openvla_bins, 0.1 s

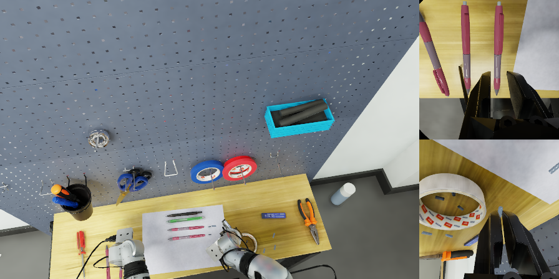R 83 322 1071, 16 12 98, -65 -74 19, 4. L -254 397 1026, -1 46 89, 98 -15 9, 19. Camera 1132, 1 -49 -87

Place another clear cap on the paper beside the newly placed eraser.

121 129 128 130 131 141 2 128 128 128 128 128 128 61
